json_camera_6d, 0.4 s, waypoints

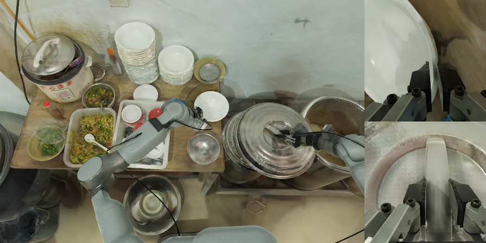R 434 56 1076, -54 -12 84, 65 -69 32, 24. L 92 -24 1162, 37 -1 93, -57 79 24, 7. Camera 1095, 0 -42 -91
{"right": {"position": [0.434, 0.056, 1.076], "rotation": [-0.536, -0.718, -0.445, 0.653, -0.686, 0.320], "gripper": 0.024}, "left": {"position": [0.092, -0.024, 1.162], "rotation": [0.734, 0.616, -0.286, -0.568, 0.788, 0.238], "gripper": 0.007}}

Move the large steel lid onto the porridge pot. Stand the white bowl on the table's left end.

{"right": {"position": [0.435, 0.048, 1.062], "rotation": [-0.535, -0.717, -0.446, 0.654, -0.686, 0.319], "gripper": 0.000}, "left": {"position": [0.082, -0.029, 1.131], "rotation": [0.735, 0.616, -0.285, -0.567, 0.788, 0.241], "gripper": 0.000}}
